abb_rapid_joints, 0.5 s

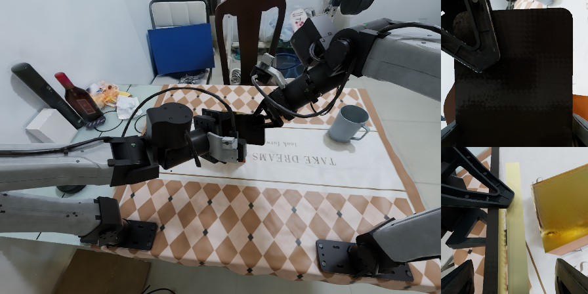R joints 30 89 80 -57 -42 -21, 244 -38 218, -8 73 -68, 85 -31 -43, 62. L joints -56 65 32 14 -12 61, 233 19 191, 68 -66 -32, -50 -10 -86, 77. Camera -79 -3 552, 58 10 -81, 11 -99 -5
T_ROB_R: MoveAbsJ [30.4,89.2,80.2,-57.2,-42.1,-20.9], vmax, fine, tool0;
T_ROB_R: g_MoveTo 61.8;
T_ROB_L: MoveAbsJ [-56.4,65.1,31.6,14.4,-11.7,61.2], vmax, fine, tool0;
T_ROB_L: g_MoveTo 76.8;

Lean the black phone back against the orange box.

T_ROB_R: MoveAbsJ [31.6,90.1,79.0,-55.3,-42.0,-19.2], vmax, fine, tool0;
T_ROB_R: g_MoveTo 61.5;
T_ROB_L: MoveAbsJ [-56.5,65.0,31.5,14.1,-11.7,60.9], vmax, fine, tool0;
T_ROB_L: g_MoveTo 59.8;
